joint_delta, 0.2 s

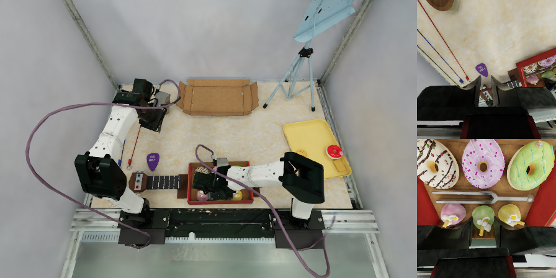R joints 77 101 62 -46 21 74, 101 -6 35, 35 0 -94, 2 -100 0, 45. L joints -8 90 86 -65 6 15, 330 255 189, 34 -15 -93, -42 -91 0, 24. Camera -162 0 960, 50 4 -87, 1 -100 -4

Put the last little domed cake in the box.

R500512492521502501496 L500500500500500500499
